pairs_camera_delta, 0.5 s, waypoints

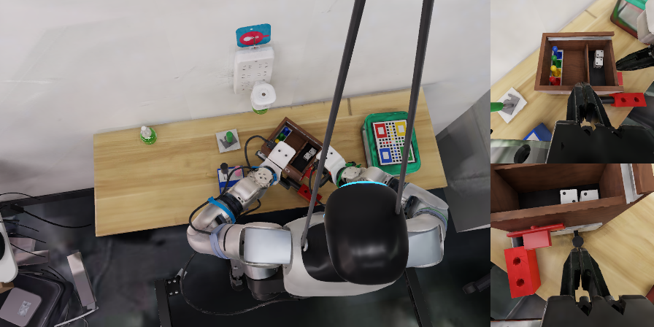R 220 19 1240, -37 -13 92, 72 -67 19, 0. L 103 -7 1180, 46 -36 81, 78 61 -17, 0. Camera 1220, 0 -27 -96

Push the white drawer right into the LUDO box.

R: position x=-5 y=-5 z=-3 rotation rx=+0.5 ry=-1.2 rz=+1.4 | L: position x=-3 y=+7 z=+4 rotation rx=-1.7 ry=-1.0 rz=+0.4
